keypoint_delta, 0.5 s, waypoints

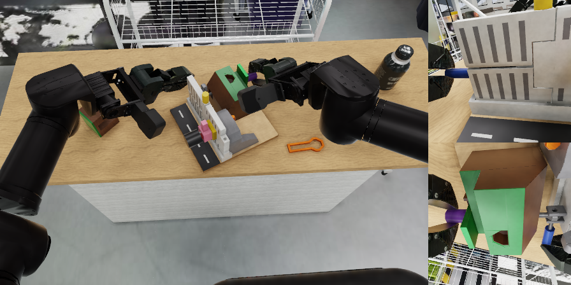R 103 667 530, -33 71 62, -32 -71 63, 20. L -66 667 526, 67 49 56, -45 87 -22, 11. Camera 827, 0 89 45, 100 0 0

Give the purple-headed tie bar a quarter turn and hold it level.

R500500500494486512506514487 L508502486506490501496508496
